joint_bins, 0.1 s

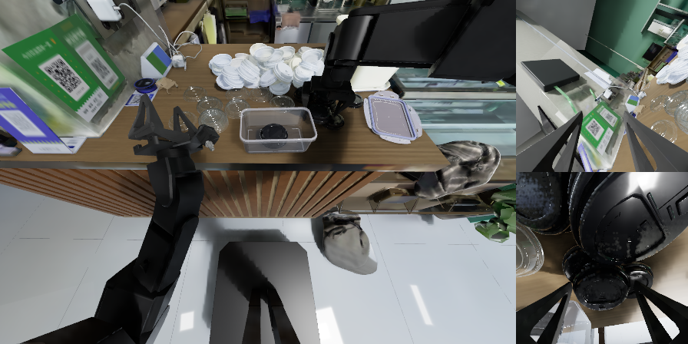R joints -92 28 102 -84 -113 -66 68, 621 -173 29, -2 -3 -100, -20 -98 3, 93. L joints -5 -14 -17 130 -69 9 -35, 471 214 157, 85 23 46, 52 -38 -77, 60. Torso joints 15. Base. Camera 219 27 338, 50 1 -87, 0 -100 -1

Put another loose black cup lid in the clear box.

129 128 127 128 129 128 128 239 128 128 128 128 128 128 128 153 128 128 128 128
